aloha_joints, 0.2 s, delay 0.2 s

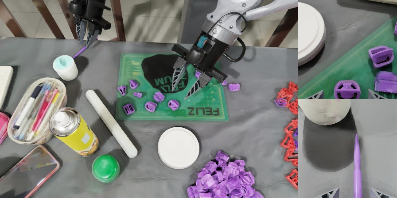R joints -53 4 -23 -132 100 -38 -50, 172 -387 25, 45 -35 -82, -61 -79 -1, 24. L joints 12 -73 31 -106 -108 4 47, 362 -108 59, 47 -41 -78, -65 -76 0, 36. Camera 624 -191 536, -45 0 -89, 0 100 0
[0.208, -1.271, 0.538, -1.850, -1.888, 0.074, 0.828, 0.43, -0.930, 0.063, -0.402, -2.297, 1.746, -0.667, -0.874, 0.29]

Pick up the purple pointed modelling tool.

[0.229, -1.275, 0.555, -1.838, -1.846, 0.036, 0.823, 0.43, -0.939, 0.039, -0.412, -2.271, 1.741, -0.683, -0.869, 0.26]
